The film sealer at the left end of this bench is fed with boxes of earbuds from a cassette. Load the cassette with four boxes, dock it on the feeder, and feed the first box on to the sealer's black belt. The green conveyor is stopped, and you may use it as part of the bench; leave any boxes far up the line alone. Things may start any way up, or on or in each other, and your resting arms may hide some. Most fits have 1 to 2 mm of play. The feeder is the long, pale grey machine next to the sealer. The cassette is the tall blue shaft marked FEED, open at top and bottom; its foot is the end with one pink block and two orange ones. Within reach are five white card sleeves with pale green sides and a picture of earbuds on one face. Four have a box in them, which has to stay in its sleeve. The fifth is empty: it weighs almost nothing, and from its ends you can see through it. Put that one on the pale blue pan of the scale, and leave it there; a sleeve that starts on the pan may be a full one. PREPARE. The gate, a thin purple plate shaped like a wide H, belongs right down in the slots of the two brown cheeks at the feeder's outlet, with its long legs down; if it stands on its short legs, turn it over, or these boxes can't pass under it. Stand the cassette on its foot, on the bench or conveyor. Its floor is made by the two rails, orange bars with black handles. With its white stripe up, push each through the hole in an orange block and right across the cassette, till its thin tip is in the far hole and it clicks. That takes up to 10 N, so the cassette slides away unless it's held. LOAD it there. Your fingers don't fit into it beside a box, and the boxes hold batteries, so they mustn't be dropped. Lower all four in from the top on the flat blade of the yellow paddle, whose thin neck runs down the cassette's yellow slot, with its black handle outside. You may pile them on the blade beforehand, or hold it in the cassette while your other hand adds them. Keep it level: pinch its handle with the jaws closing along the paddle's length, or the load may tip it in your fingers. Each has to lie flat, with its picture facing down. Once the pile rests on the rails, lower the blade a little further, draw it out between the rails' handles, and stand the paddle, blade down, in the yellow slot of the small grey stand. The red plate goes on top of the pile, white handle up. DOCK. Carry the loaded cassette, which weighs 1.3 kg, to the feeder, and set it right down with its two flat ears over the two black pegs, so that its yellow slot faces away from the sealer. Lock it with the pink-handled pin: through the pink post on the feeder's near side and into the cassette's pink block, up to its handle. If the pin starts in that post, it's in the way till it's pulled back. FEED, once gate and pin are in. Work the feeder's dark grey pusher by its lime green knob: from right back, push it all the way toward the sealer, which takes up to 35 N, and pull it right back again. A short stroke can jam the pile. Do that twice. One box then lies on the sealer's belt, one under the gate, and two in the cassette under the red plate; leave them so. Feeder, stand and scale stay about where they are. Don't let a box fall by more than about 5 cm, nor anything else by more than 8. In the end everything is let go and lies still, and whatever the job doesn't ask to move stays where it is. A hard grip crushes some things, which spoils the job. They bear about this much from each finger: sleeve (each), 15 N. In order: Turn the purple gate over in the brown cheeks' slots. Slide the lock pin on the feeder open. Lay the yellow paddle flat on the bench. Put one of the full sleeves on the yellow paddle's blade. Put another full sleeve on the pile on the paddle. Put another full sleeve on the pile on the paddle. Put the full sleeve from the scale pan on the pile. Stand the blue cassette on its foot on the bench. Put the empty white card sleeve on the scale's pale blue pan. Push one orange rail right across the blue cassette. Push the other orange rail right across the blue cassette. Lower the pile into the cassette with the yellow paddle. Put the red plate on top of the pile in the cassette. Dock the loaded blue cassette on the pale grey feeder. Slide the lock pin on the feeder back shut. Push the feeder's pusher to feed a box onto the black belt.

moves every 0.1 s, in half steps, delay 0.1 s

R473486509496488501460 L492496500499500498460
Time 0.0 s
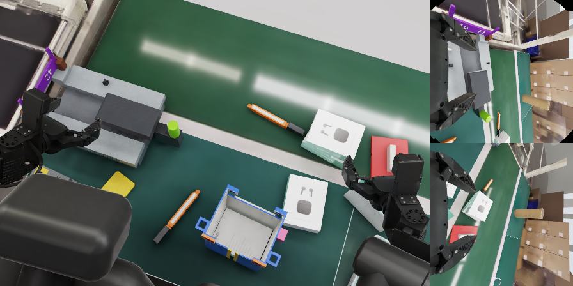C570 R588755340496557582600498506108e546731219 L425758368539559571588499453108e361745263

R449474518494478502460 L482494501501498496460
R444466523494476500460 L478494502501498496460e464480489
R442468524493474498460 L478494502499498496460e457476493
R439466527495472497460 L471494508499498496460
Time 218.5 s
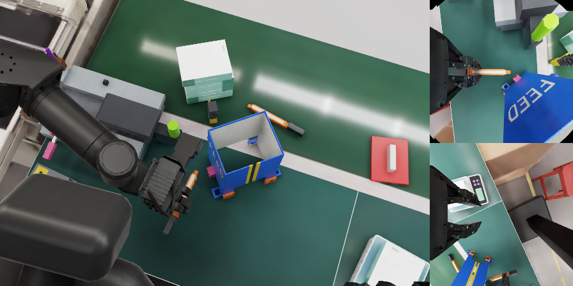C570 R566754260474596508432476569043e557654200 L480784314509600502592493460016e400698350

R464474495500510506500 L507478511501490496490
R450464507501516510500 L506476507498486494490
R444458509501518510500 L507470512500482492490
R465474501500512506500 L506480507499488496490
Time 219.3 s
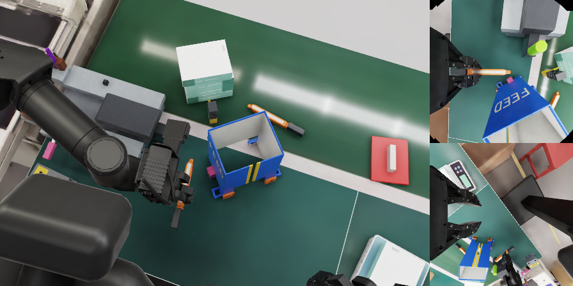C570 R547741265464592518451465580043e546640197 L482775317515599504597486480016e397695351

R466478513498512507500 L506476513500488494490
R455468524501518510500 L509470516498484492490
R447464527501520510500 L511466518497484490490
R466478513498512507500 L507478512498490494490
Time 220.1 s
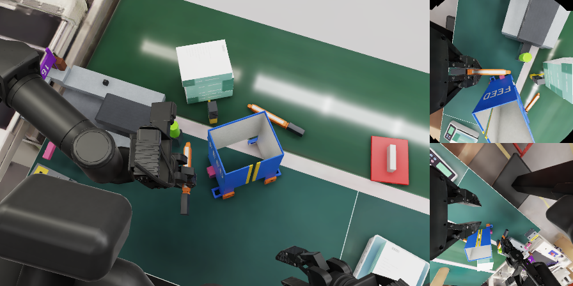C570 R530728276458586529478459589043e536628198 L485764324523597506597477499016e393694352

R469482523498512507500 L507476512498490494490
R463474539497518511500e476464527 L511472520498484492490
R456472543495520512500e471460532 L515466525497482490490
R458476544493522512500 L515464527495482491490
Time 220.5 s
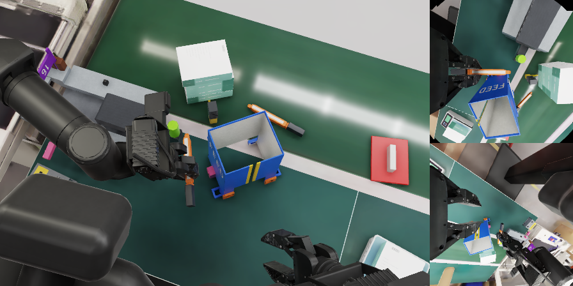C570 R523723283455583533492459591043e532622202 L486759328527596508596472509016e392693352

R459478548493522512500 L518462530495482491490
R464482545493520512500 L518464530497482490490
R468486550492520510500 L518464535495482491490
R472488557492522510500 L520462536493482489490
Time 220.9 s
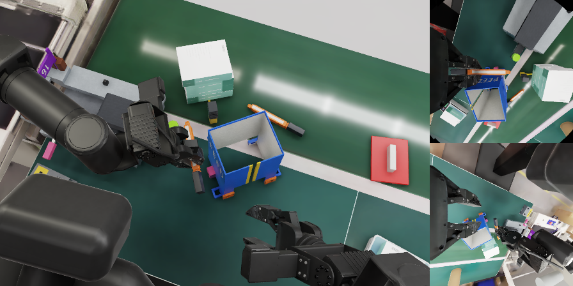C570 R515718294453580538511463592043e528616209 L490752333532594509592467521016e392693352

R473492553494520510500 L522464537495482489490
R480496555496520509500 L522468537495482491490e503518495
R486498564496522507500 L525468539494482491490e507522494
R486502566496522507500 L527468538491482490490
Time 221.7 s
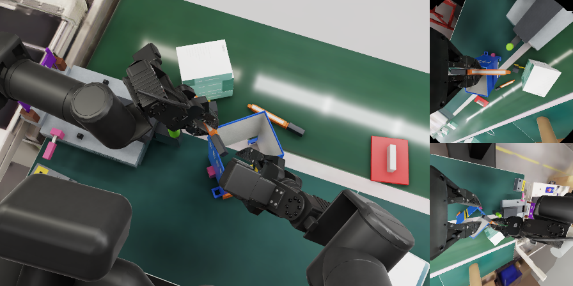C570 R510716321458575551545469583043e527609228 L498740349541591509579459545016e393697351

R500510546504512499500 L514486529494490493490e507522494
R506510562508518500500 L516484537492488492490e506528492
R505516565506516500500 L519484540489486490490
R503514543504510501500 L515488527494492493490
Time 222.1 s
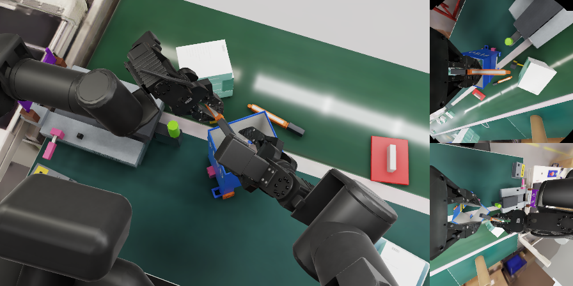C570 R510717331464573558554466577043e530609234 L501737355544589509574458552016e394699350

R503512536504508499500 L510492522495494495490
R508510537506510498500 L508494521495494495490
R507510533506508498500e519510526 L506494523495494495490
R505510526504508499500e518510520 L507496517497496495490e502518493
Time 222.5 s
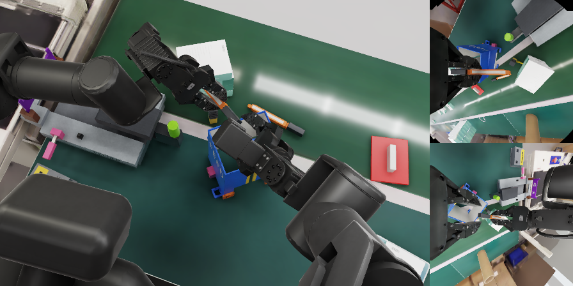C570 R512719340469571563559462571043e532610242 L502735361547588508569458559016e395700350

R502506522502506501500 L506496515497496497490e504520493
R501506518502504499500 L504500507
R505504517 L504498507497498497490
R504504514502502499500 L504498507
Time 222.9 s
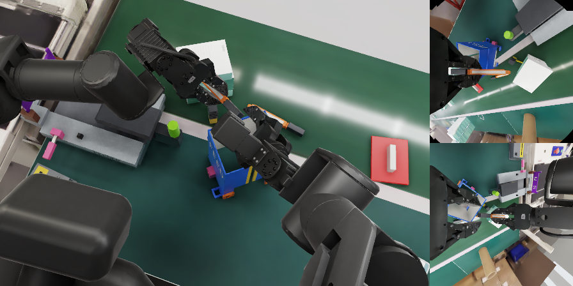C570 R512720345472570566563461567043e535611246 L503735364548587507566458562016e395703349

R506504515504504499500 L504498507
R504504514 L505496509499498498490
R501504510502504499500 L504496507
R502502508 L503498503
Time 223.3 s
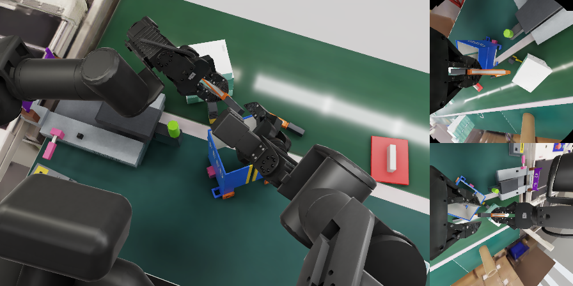C570 R513721347474568568564459565043e535612249 L504735366549587507565458564016e395703349

hold
hold
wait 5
R494508510502498501500
R486518518505498503500
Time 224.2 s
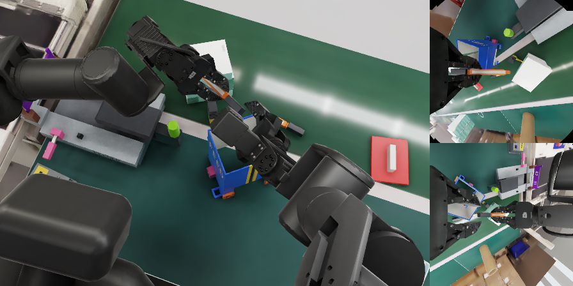C570 R513722348475568569564458564043e535612250 L504735366550586507564458564016e395703349

R485524521
R486524518
R490518517
R494510508
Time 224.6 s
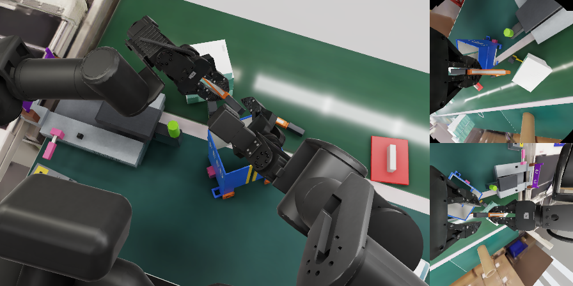C570 R511725352474566570564458564043e538615256 L504735366550586507564458564016e395703349

R496508507
R496510509
R494512510
R494510510
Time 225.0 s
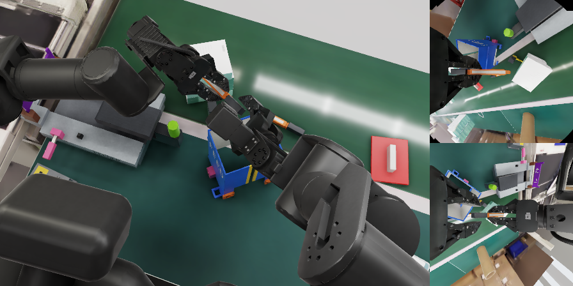C570 R510727354474566570564458564043e539616259 L504735366550586507564458564016e395703349

R494510510
R496508507
R497504503
hold
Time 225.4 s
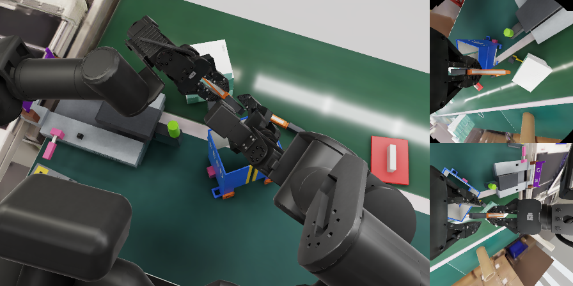C570 R510729356474567570564458564043e539617263 L504735366550586507564458564016e395703349

hold
hold
R498498501500500500460
R500498500500500500460
R500500500500500500467
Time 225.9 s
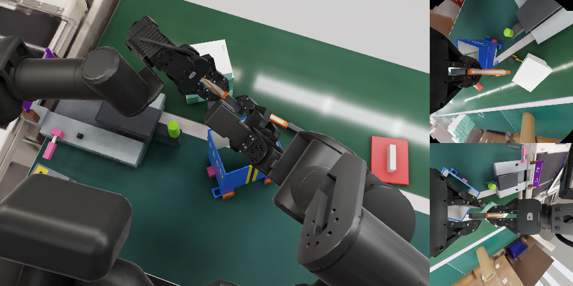C570 R509729356474567570564458564025e539617263 L504735366550586507564458564016e395703349

R500500500500500500485
R500500500500500500485
R500500500500500500485
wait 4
R500498500 L501492502500500500526
R500496500 L499486504502500499526
R530502494502508499490 L488464503501500498523
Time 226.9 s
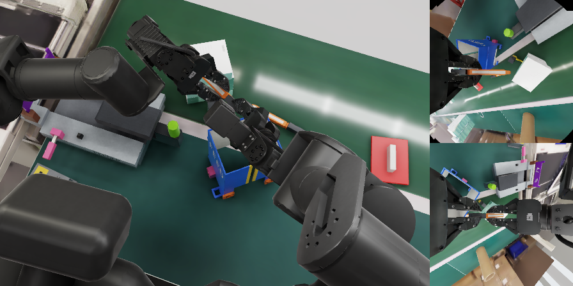C570 R509729356474567570564458564016e539617262 L504734366550586507564458564025e395703349

R561508490506514500490 L475450498501500498509
R557510487504514501490 L474454503
R555512481504514501490 L488482501511508501500
R560512476506516498490e536520465 L497504497519520503500
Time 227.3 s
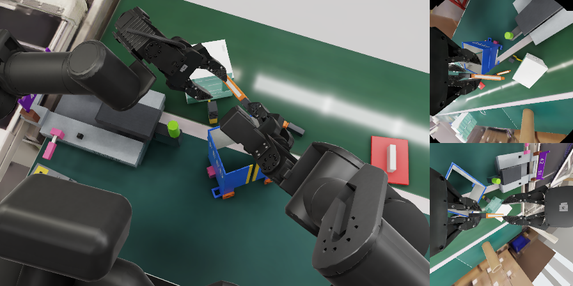C570 R519730354480564574569456557016e543619260 L501727366551586508565456562040e393700350

R552514476504514499490e533518468 L499510496518518504500
R545512474504512501490 L497510497516518504500
R553516465504514499490 L501508496519522503500
R545518467502514499490 L499508496517518502500
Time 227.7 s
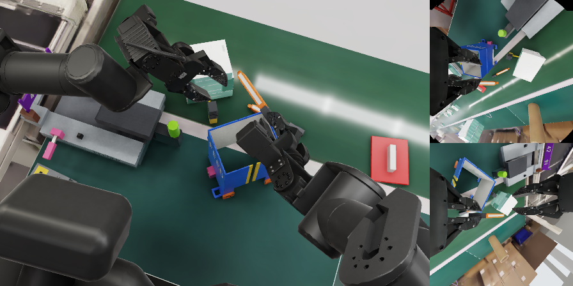C570 R529733349488561578573453549016e548622254 L501728365550586511574451546040e390699350

R540518464504512499490 L498508494518518504500
R544520455504512499490 L498510494519522503500
R539522459502512499490e524520467 L499508496515518502500
R535522460502512499490e524522467 L498508499516518504500
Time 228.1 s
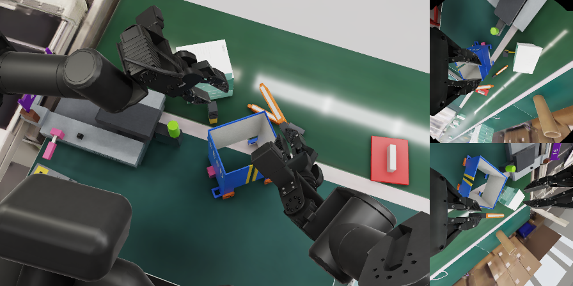C570 R537736343494560580576451542016e552625250 L501729363551585514579447530040e388699350

R535524451504512499490 L501508496519522503500
R530524457502512499490 L499508498517518502500
R525528454501510502490 L497508497516518504500e485478504
R523532446502510501490 L498508494519520503500e487472506
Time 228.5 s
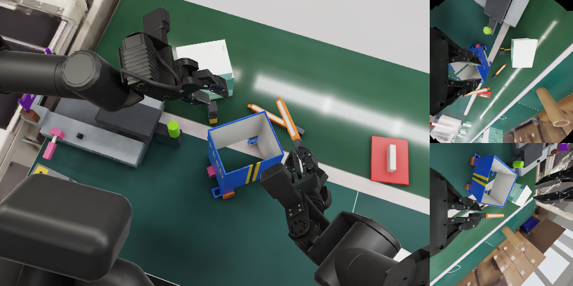C570 R545741334502558582579449534016e556629244 L502731362552584517584446511040e385697351

R522532449501510502490 L497506497517518502500
R517536448499510502490 L497510497518518504500
R518538443501510502490 L499508496519522503500
R516536450499508502490 L498508494516518504500
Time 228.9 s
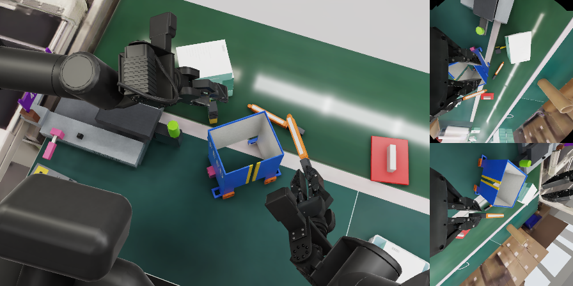C570 R549746324507556582581448528016e560634241 L502733361553582520585448492040e383693351

R512538451499508504490 L497512495516518504500
R508540446502508506490e522540473 L500516492518522504500
R507538450500508506490 L498516492513518503500
R504538453500506506490 L499512496513518503500
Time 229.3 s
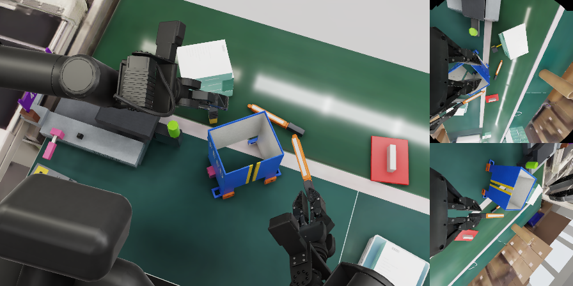C570 R551754314510556582583450524016e564641238 L502735359554581522583451474040e382692352

R499544451500506508490 L499510498519520503500
R498544453498506507490 L498508499515516502500
R493544456498504509490 L498508494515518502500e495480503
R488548454499502513490 L499508496519522503500e495476503
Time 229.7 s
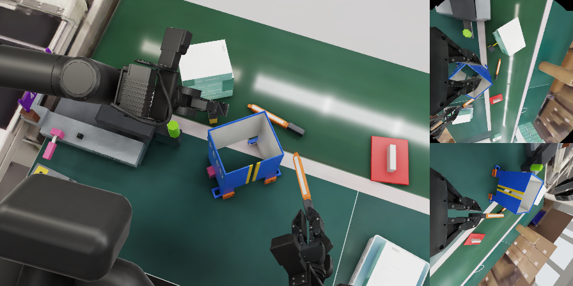C570 R551761306510556582586454521016e567648234 L502737358556579523580456458040e381690352

R491544457499504511490 L497506497518518504500
R485546460499502513490 L499508496517518502500
R475552461498500517490 L500508494519522503500
R481548466498500515490 L497508495516518504500
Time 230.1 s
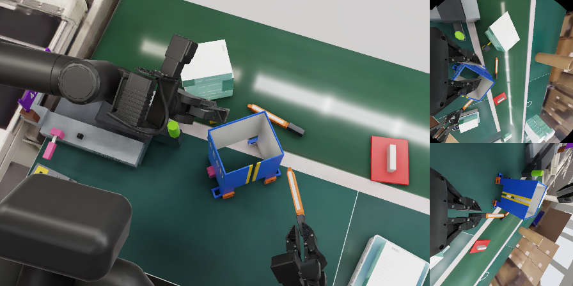C570 R548770298506557582590462520016e570657230 L503738357558577525573464442040e381687352

R473546470500498516490 L499506496515518502500
R465552470501496518490 L500508494519522503500
R470546473498496515490 L498508494515518502500
R469544477498496517490 L500506494515520502500
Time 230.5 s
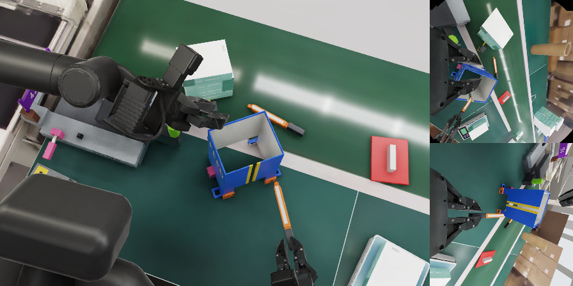C570 R542779292497557582594473522016e571668226 L503740355561575526564473428040e381685352

R461550477502492522490 L498508494519524503500
R468542480500494516490 L497508497516518504500
R471538483500494515490 L498508494515516502500
R464534489502492516490 L500506494517518502500
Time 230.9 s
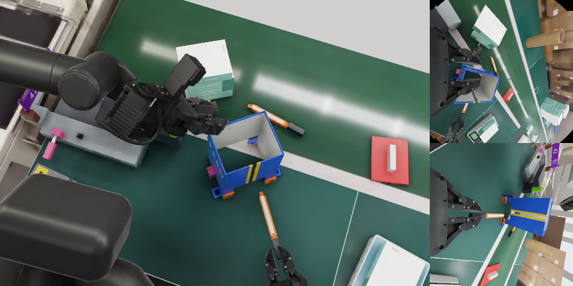C570 R536787288486556582595484527016e571678221 L503741354563573526553483417040e381684353

R468534490502494516490 L500508492513518503500
R480522495503496510490 L499504496509512502500
R485516498502496508490 L499504498509508502500
R481514497502494508490 L501504496509510502500
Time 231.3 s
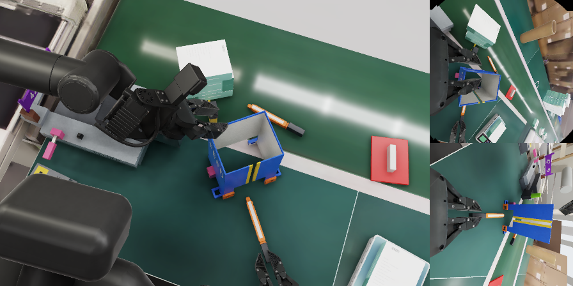C570 R530793287478553582595493531016e569686218 L503742353565572526545491411040e381683353

R483514498502496508490 L500504494506510500500
R487512499502496506490 L499502496506508500500
R490510501502496506490 L498502499506506500500
R492508502502498506490 L499502498504506501500
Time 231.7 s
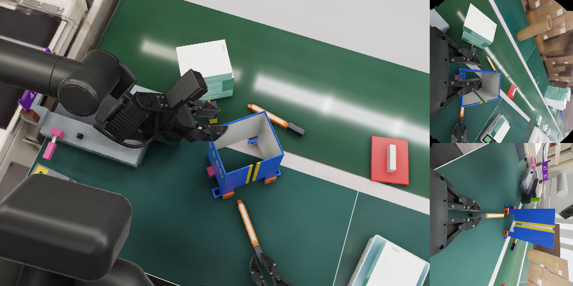C570 R527796286472551581594497534016e568690216 L504743352566571525539496408040e381682353

R490508503502498506490 L498504499504506501500
R490508501 L498502501504506501500
R494506502501498504490 L498502499
R496502501
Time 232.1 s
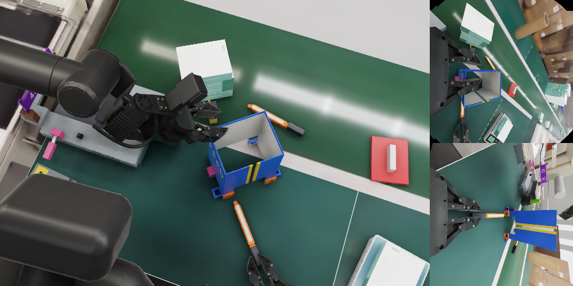C570 R525797285469550581593500536016e567693215 L504744352567570525536499407040e381682353

hold
hold
hold
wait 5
L516522504500500500489
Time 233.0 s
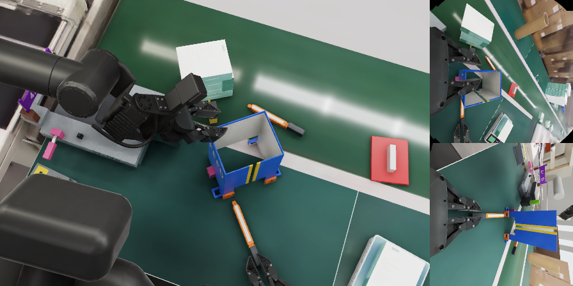C570 R524798286468550581593501536016e567693215 L504744352567570525535499407040e381682353

L529542507498500501489
L523538502496500501491
L522528505
L527524509
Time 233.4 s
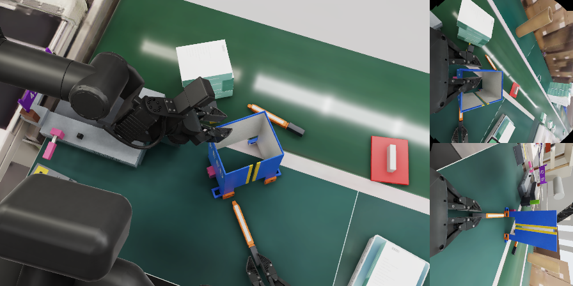C570 R524798286468550581593501536016e567693215 L507749353566571524535499406031e385684353

L526526505
L518518504
L516512506
L516508506501500498500
